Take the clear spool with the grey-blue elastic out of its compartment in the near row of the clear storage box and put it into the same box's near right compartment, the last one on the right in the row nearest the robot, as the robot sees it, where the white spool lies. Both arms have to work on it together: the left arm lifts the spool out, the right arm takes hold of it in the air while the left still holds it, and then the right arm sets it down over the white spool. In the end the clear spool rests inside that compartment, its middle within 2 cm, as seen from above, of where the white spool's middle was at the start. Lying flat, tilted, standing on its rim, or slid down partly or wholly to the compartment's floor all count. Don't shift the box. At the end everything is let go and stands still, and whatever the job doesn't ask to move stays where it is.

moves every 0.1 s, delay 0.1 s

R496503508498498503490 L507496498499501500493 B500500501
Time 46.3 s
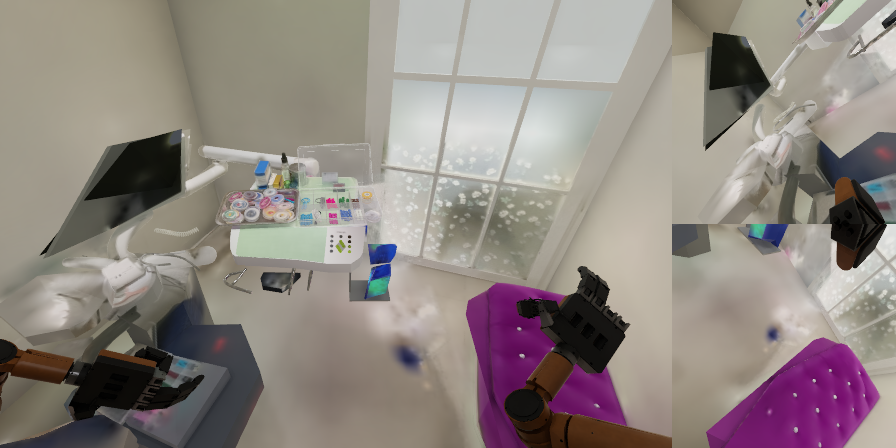C534 R635666393487570570401495488150e630635284 L372694374470538587595509529151e359639280 E500534

R492506516496495506490 L515492496498501499493
R485508525495492509491 L525486494496502498494
R478510531493490511492 L532482491495502498495
R473507530493488512490 L534481492495503499492e506500501
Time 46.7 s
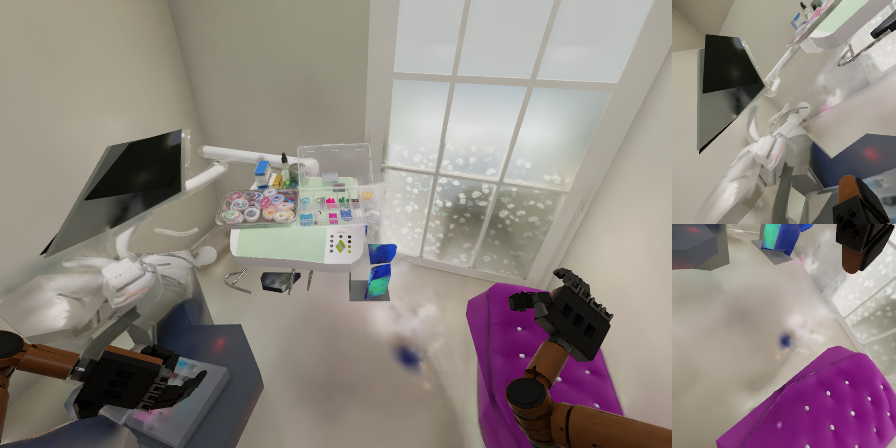C534 R629669401473573563404483479132e632635286 L379689371472544586596508527139e362640281 E500534

R470503527494487512491 L534481492495503498492e505500503
R467501523494487511491 L534481491496503498495
R464499521494487511492 L534481491495503498495
R461496517495486511490 L534480492495503498492
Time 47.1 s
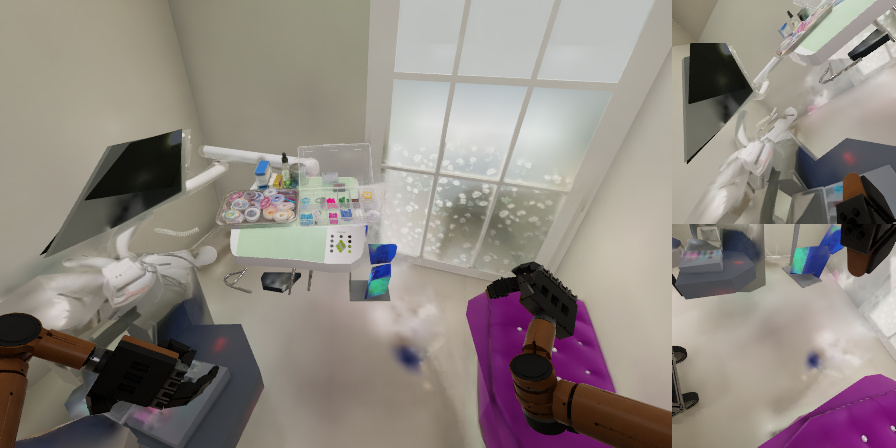C534 R615672412449572548414463464114e635633290 L394682367477551583597508522125e366640282 E500534

R460493514496485510492 L535480493496503498493
R459490510496485510491 L535481492495503498494e505498509
R458488507496485510491 L534481492495503498495e502497510
R457486503496485509490 L534481491496503499492
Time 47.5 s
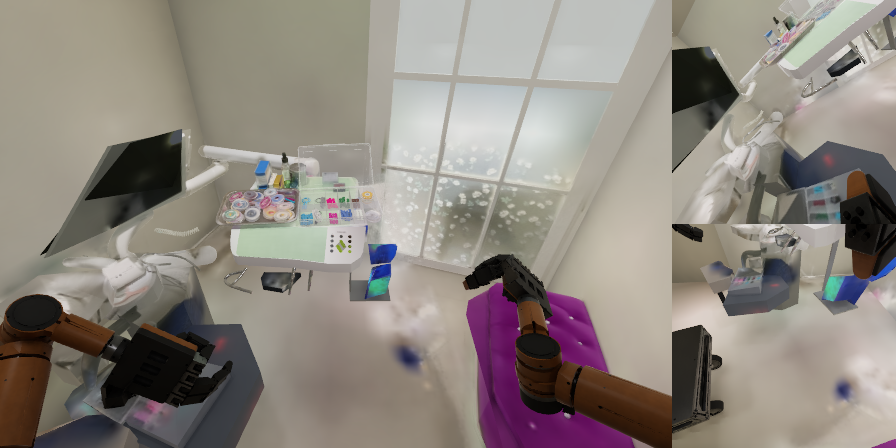C534 R597669418429565529431448449096e637632293 L408674363481559579598507518111e371639287 E500534

R457483500497485509492 L535480491495503498492
R456480496498484510491 L535480492495503498495e508496514
R457479493498484509492 L534480492495503498500e504495514
R458478489498484508490 L534481491496503498492
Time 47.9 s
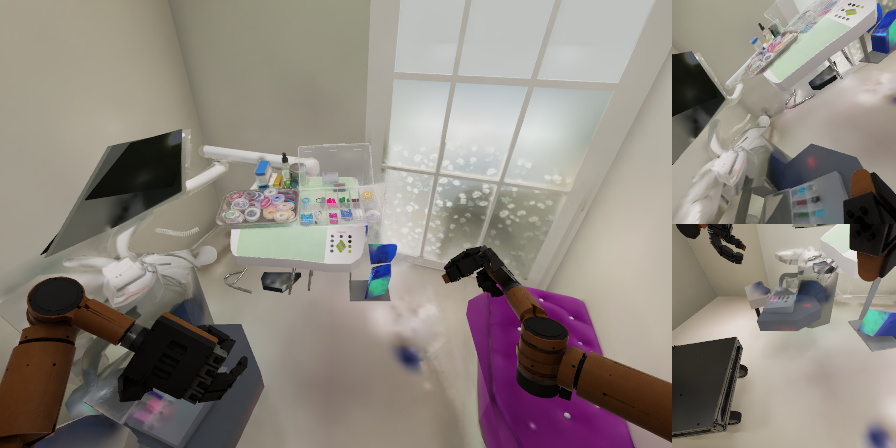C534 R578662417417555507453437438078e639630295 L423665359486566574599506514097e375638292 E500534

R459476486498483508491 L535480492496503498493
R460474482499483508491 L535480492495503498495e511493516
R462472480499484508492 L534480492495503498495e508492516
R464471476499483508490 L533481491495503498492
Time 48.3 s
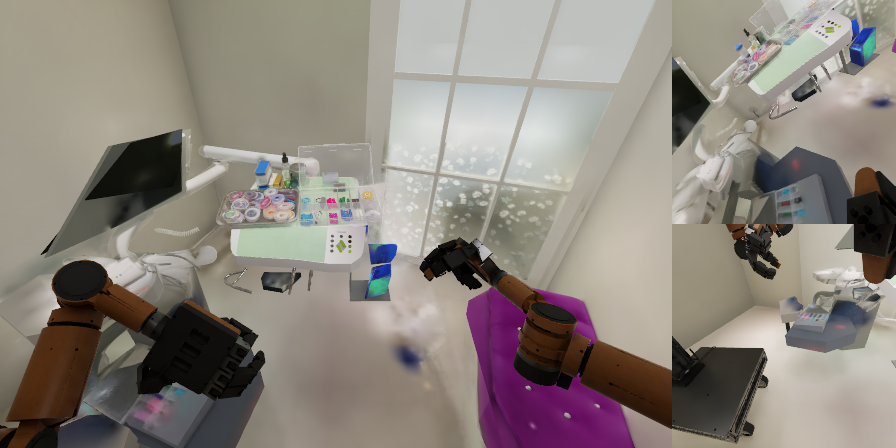C534 R560651410412544484478431431059e642628298 L438657354490572569599504510083e382635298 E500534

R465469473500483508491 L535480491495503498493
R469469470500484508491 L535480491495503498494
R471469468500483507492 L535480492495503498495e513490514
R474469466500483507500 L535480492495503498492e510489515
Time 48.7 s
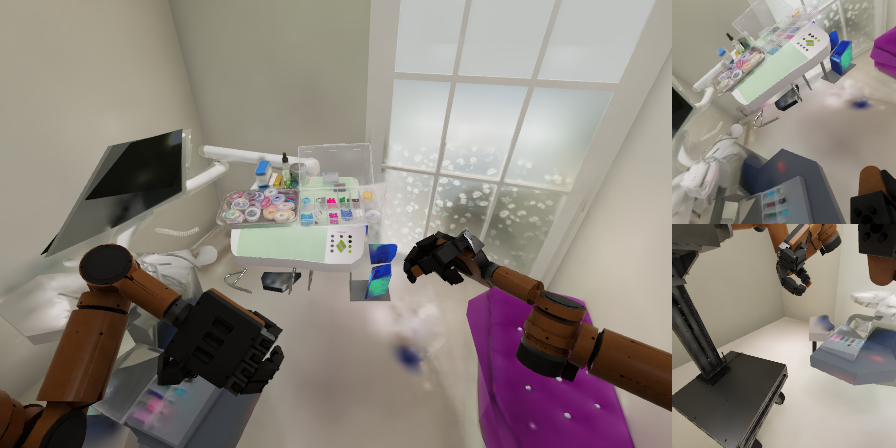C534 R545638398414533461505430429041e647625302 L452649350495578563600502506069e390631303 E500534

R476468465500484507500 L534481491495503498492
R480468463501484507500 L534481491495503498495
R483468462501484507500 L534480491495503498495
R486468461501484507500 L535480491495502498492
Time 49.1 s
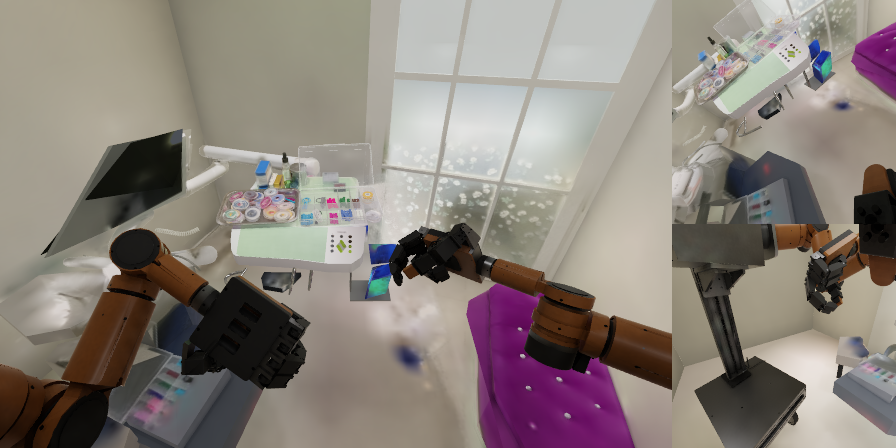C534 R534624382424524440531432433041e652619306 L467641346499583556600500502055e397626308 E500534

R489468459501484507500 L535480490495502498493e515486511
R492468459501485507500 L534480490495503498495e512485512
R494468458502485507500 L533481491495504498495
R498468457501484507500 L527485493496502498500
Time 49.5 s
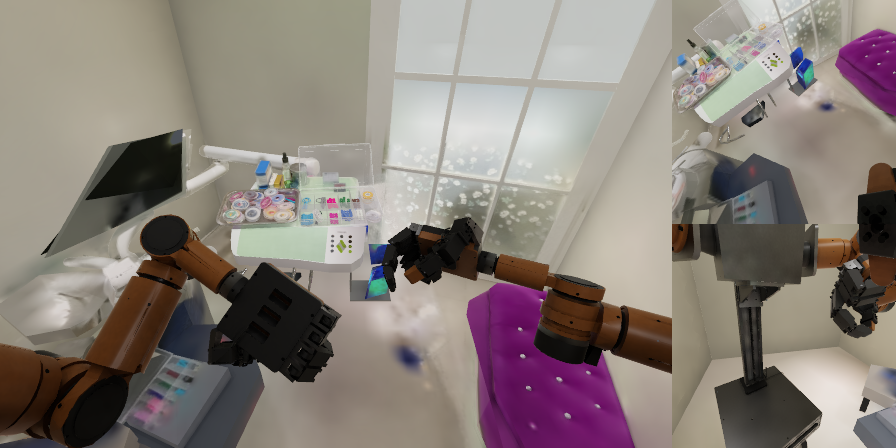C534 R529610364438518424553438442041e657614310 L481633342503587549600498498040e405620312 E500534

R501468458501485507500 L520489495497501499500
R501483477501492504500 L510494497e500495506
R500497495 L503497499e495499505
hold
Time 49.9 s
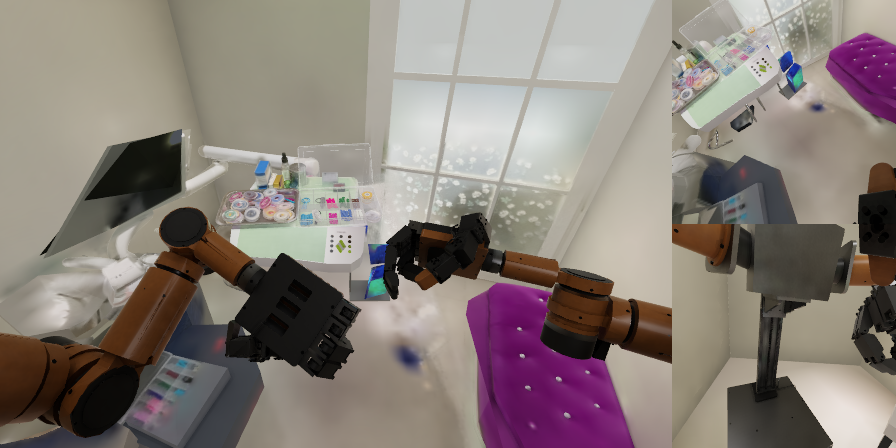C534 R529600351450514415566443451041e659611311 L488629340505589546600496497041e409616314 E500534

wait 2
B505499500
B510499500
B515499500
B519498500
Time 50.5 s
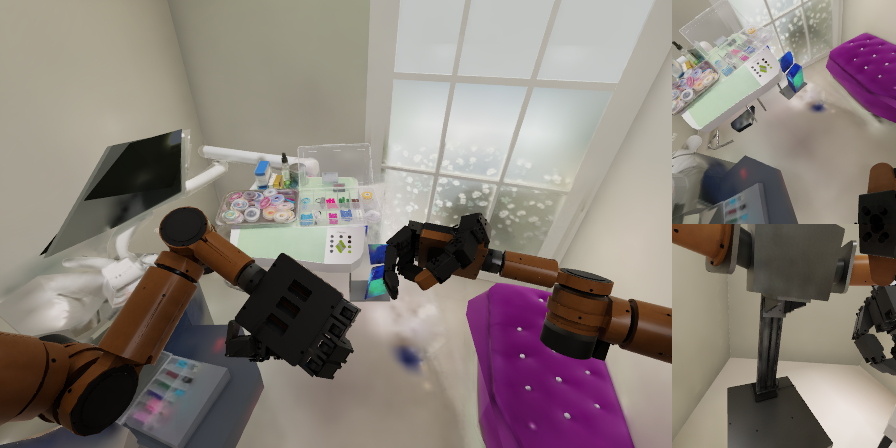C534 R529600351450514415566443451041e659611311 L488629340505589546600496497041e408616314 E500534

B520498500
B521497500
B521497500
B521497500
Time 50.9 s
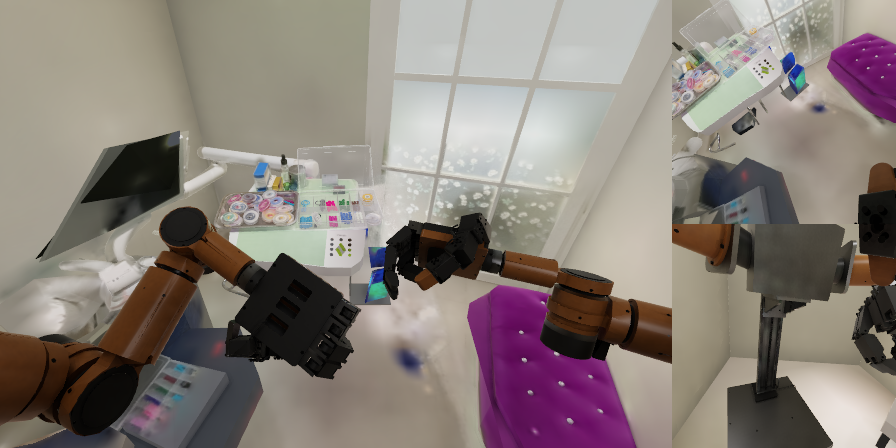C534 R529600351450514415566443451041e659611311 L488629340505589546600496497041e408616314 E500534

B521497500
B521497500
B521496500
B521496500
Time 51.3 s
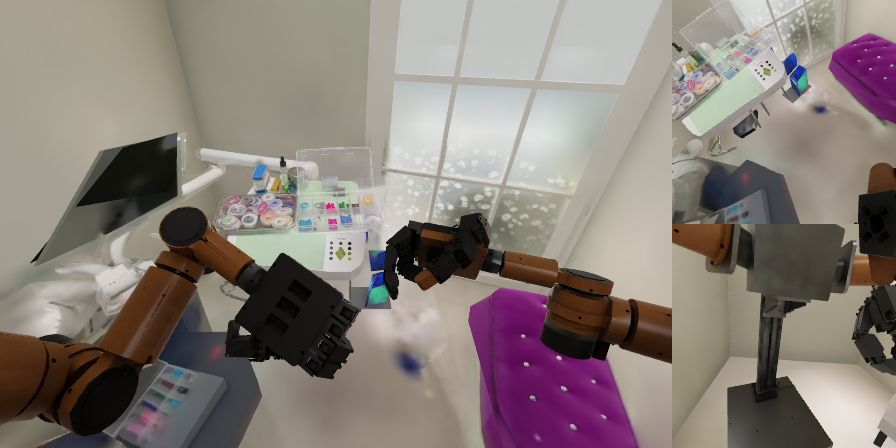C534 R529600351450514415566443451041e659611311 L488629340505589546600496497040e408616314 E500534

B521496500
B521496500
B521496500
B521496500
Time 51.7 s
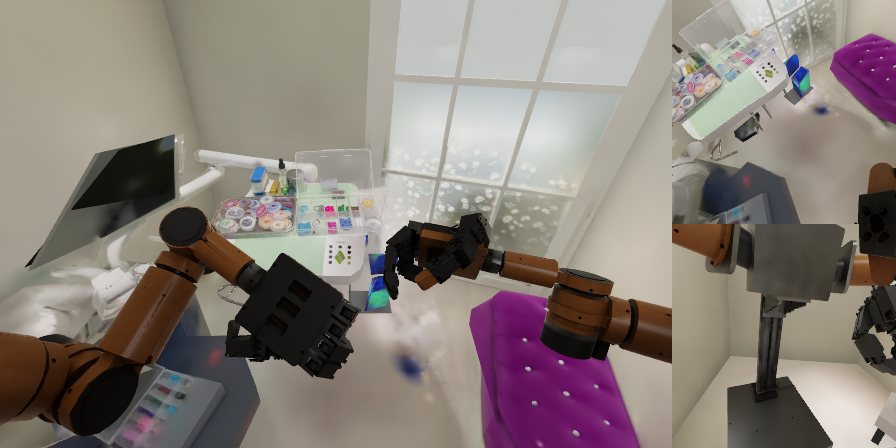C534 R529600351450514415566443451041e659611311 L488629340505589546600496497040e408616314 E500534

B521497501
B521497500
B521497500
B521496500
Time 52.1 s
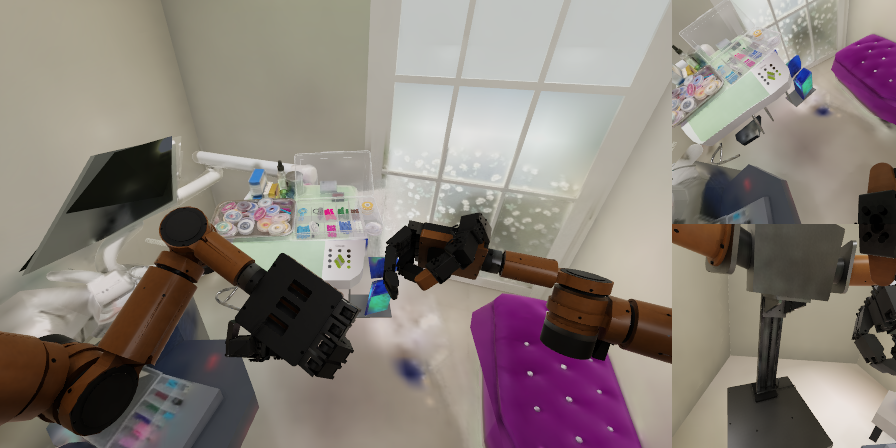C534 R529600351450514415566443451041e659611311 L488629340505589546600496497040e408616314 E500534

B521496500
B521496500
B521496500
B521496500
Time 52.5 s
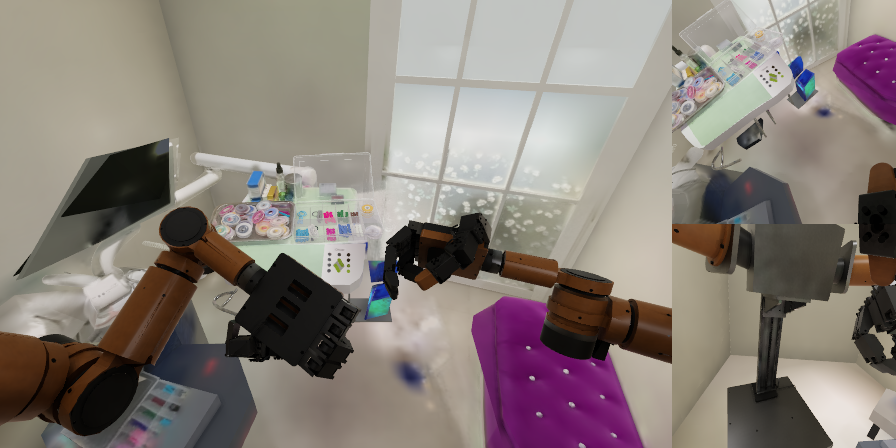C534 R529600351450514415566443451041e659611311 L488629340505589546600496497040e408616314 E500534

B521497500
B521497500
B521497500
B521496500
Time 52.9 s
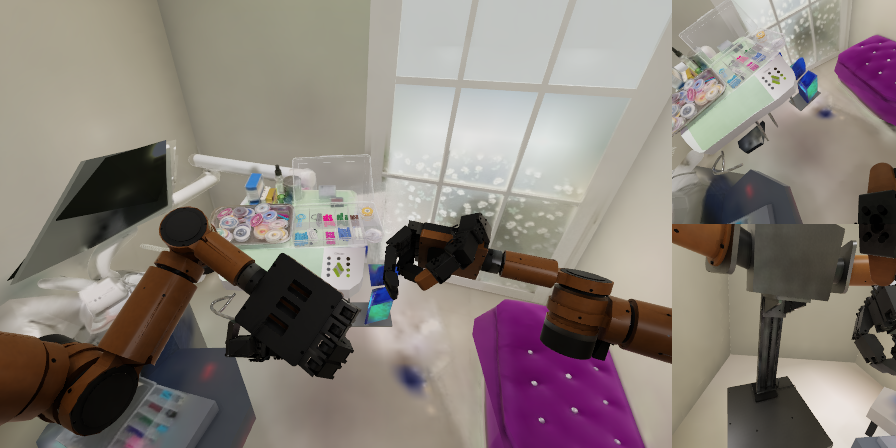C534 R529600351450514415566443451041e659611311 L488629340505589546600496497040e408616314 E500534

B521496500
B521496500
B521496500
B521496500
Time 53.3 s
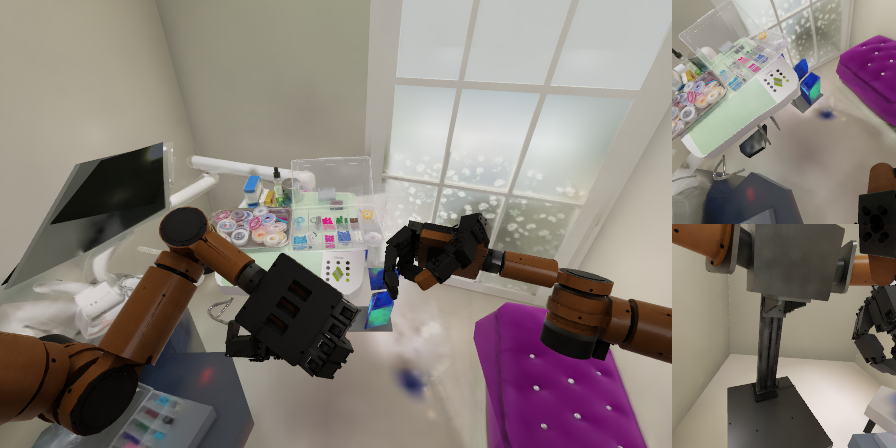C534 R529600351450514415566443451041e659611311 L488629340505589546600496497040e408616314 E500534

B521496500
B521497500
B521497500
B521497500
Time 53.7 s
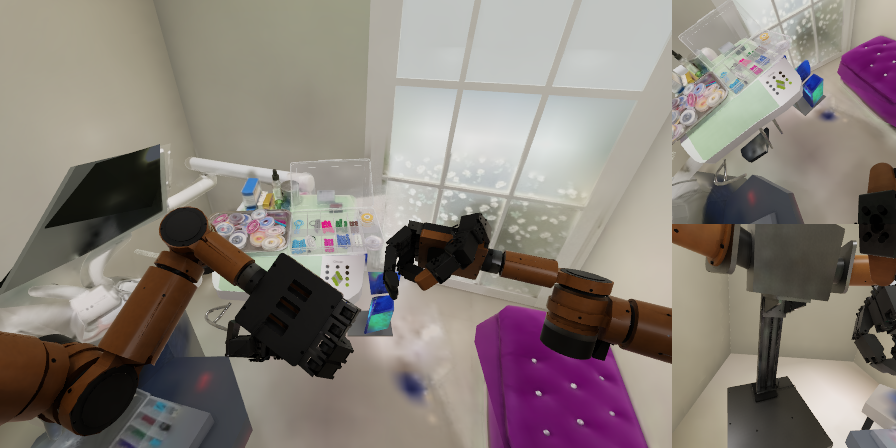C534 R529600351450514415566443451041e659611311 L488629340505589546600496497040e408616314 E500534

B521496500
B521496500
B521496500
B521496500
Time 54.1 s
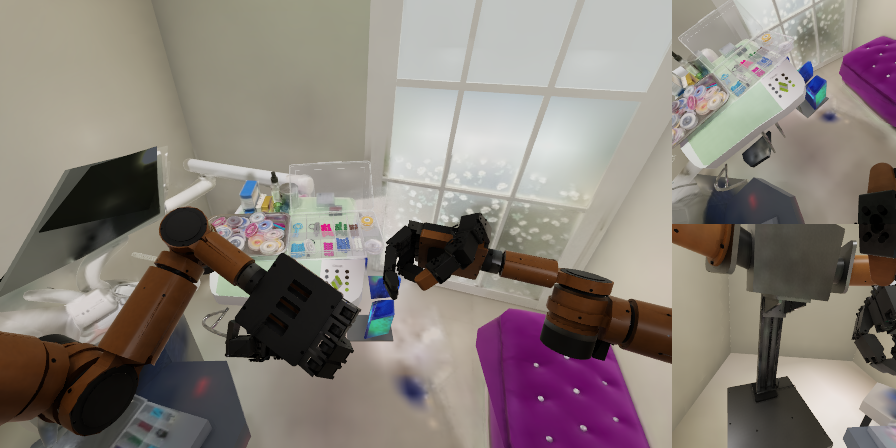C534 R529600351450514415566443451041e659611311 L488629340505589546600496497040e408616314 E500534

B521497500
B521497501
B521497500
B521496500
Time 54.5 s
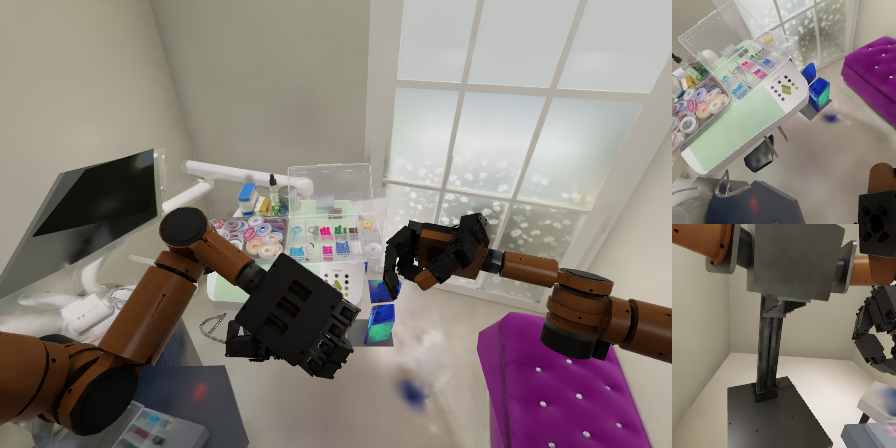C534 R529600351450514415566443451041e659611311 L488629340505589546600496497040e408616314 E500534

B521496500
B521496500
B521496500
B521496500
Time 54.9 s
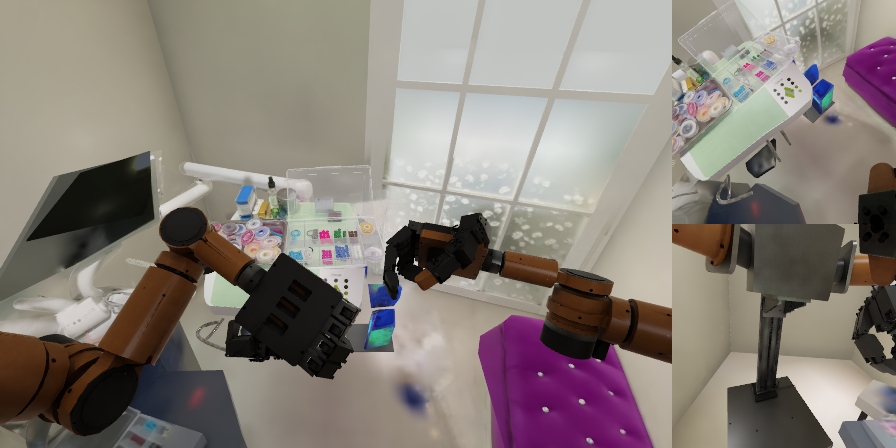C534 R529600351450514415566443451041e659611311 L488629340505589546600496497040e408616314 E500534

B521496500
B521497500
B521497500
B521497500
